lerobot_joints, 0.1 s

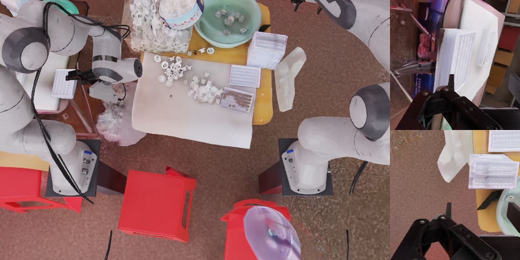R joints -2 -20 9 -129 3 110 13, 447 -416 341, 0 0 -100, 16 99 0, 74. L joints -4 18 -28 -150 62 105 -92, 318 483 65, 8 88 -46, -14 47 87, 73. Camera -246 -28 1251, 28 0 -96, -1 -100 0
{"right_j1.pos": -2.3, "right_j2.pos": -19.6, "right_j3.pos": 8.6, "right_j4.pos": -128.9, "right_j5.pos": 2.5, "right_j6.pos": 109.6, "right_j7.pos": 12.8, "right_grip.pos": 85, "left_j1.pos": -4.3, "left_j2.pos": 17.9, "left_j3.pos": -27.9, "left_j4.pos": -149.8, "left_j5.pos": 61.9, "left_j6.pos": 104.7, "left_j7.pos": -92.2, "left_grip.pos": 83}

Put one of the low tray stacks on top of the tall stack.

{"right_j1.pos": -2.4, "right_j2.pos": -19.6, "right_j3.pos": 8.6, "right_j4.pos": -128.9, "right_j5.pos": 2.3, "right_j6.pos": 109.6, "right_j7.pos": 12.6, "right_grip.pos": 84, "left_j1.pos": -10.9, "left_j2.pos": 31.1, "left_j3.pos": -27.1, "left_j4.pos": -145.2, "left_j5.pos": 68.5, "left_j6.pos": 96.5, "left_j7.pos": -93.8, "left_grip.pos": 83}
